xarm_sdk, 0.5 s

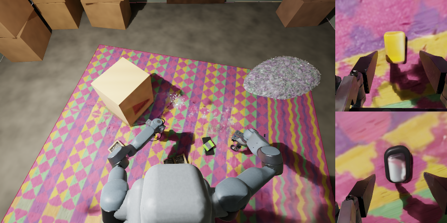R 365 -598 58, -3 -4 -100, 78 -63 0, 65. L 494 106 59, 8 11 -99, 83 -56 0, 53. Camera 48 20 1440, 44 -2 -90, -3 -100 1
right.set_servo_cartesian([365.1, -597.7, 58.1, 180.0, 2.8, 51.0])
right.set_gripper_position(548)
left.set_servo_cartesian([493.9, 106.1, 58.8, 179.9, -8.0, 55.8])
left.set_gripper_position(447)

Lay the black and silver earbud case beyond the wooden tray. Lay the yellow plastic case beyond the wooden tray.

right.set_servo_cartesian([363.1, -599.5, 16.7, 180.1, 2.6, 51.9])
right.set_gripper_position(511)
left.set_servo_cartesian([490.9, 107.6, 16.4, 179.8, -7.9, 57.7])
left.set_gripper_position(419)
